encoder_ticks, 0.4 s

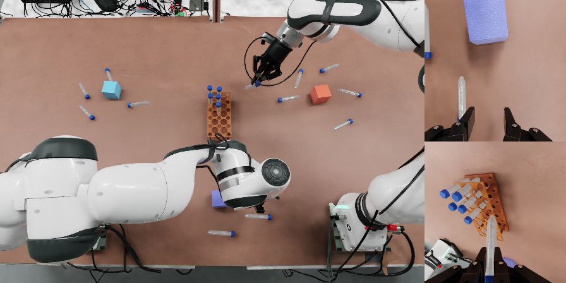R joints -9 32 37 -102 26 112 18, 468 -142 196, -48 51 -72, -23 -86 -46, 13. L joints -104 34 19 -102 -15 135 -164, 44 -136 103, -1 -2 -100, 100 -6 -1, 42. Camera -91 18 1045, 35 1 -94, 0 -100 -1
1947,2415,2472,885,2341,3325,2256,13,864,2430,2262,883,1872,3582,177,42

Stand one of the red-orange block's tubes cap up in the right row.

2038,2455,2426,956,2414,3377,2505,0,745,2582,2396,1075,1765,3415,166,42
